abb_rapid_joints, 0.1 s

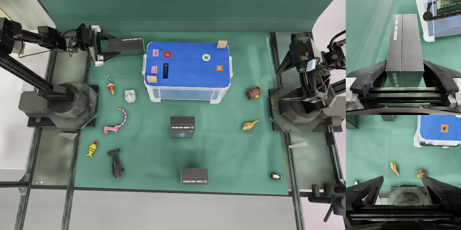R joints 16 -46 25 -6 85 13, -28 -273 309, -1 43 -90, 100 2 0, 74. L joints 90 -3 65 88 -64 -11, 230 281 114, 25 -90 -36, -94 -13 -32, 50. Camera -302 24 873, 30 2 -95, 2 -100 -1
T_ROB_R: MoveAbsJ [15.7,-45.8,25.1,-5.7,85.4,13.0], vmax, fine, tool0;
T_ROB_R: g_MoveTo 74.0;
T_ROB_L: MoveAbsJ [90.1,-2.9,64.9,88.5,-64.4,-10.8], vmax, fine, tool0;
T_ROB_L: g_MoveTo 49.9;

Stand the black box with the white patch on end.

T_ROB_R: g_MoveTo 74.2;
T_ROB_L: MoveAbsJ [83.5,-4.5,60.3,82.3,-61.4,-4.0], vmax, fine, tool0;
T_ROB_L: g_MoveTo 7.4;
